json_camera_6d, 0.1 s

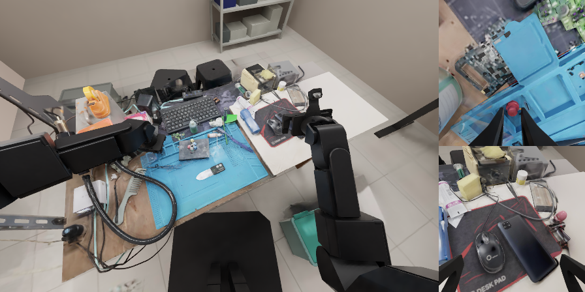R 282 -106 525, 6 -47 88, 99 -10 -12, 99. L -253 17 612, 0 42 91, 99 14 -7, 17. Base. Camera 565, 0 -48 -87
{"right": {"position": [0.282, -0.106, 0.525], "rotation": [-0.145, -0.875, -0.462, 0.988, -0.098, -0.123], "gripper": 0.099}, "left": {"position": [-0.253, 0.017, 0.612], "rotation": [0.156, -0.898, 0.411, 0.988, 0.142, -0.066], "gripper": 0.017}, "base": [0.000, 0.000, 0.000]}

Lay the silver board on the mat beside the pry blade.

{"right": {"position": [0.282, -0.106, 0.525], "rotation": [-0.145, -0.874, -0.463, 0.988, -0.098, -0.123], "gripper": 0.099}, "left": {"position": [-0.252, 0.017, 0.612], "rotation": [0.157, -0.899, 0.410, 0.988, 0.142, -0.067], "gripper": 0.018}, "base": [0.000, 0.000, 0.000]}
